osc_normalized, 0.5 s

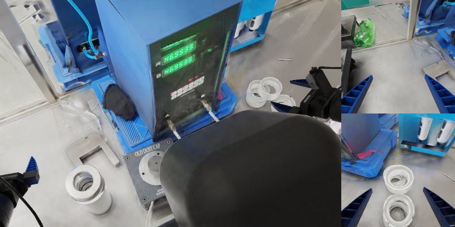R 329 -473 108, 80 29 -53, 34 -94 0, 101. L 444 321 171, 80 -21 -57, -25 -97 0, 102. Camera 15 81 955, 43 -22 -88, -45 -89 0

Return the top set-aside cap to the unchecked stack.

[0.129, 0.037, -0.063, 0.004, -0.001, 0.000, -1.00, 0.000, 0.000, 0.000, 0.000, 0.000, 0.000, -1.00]
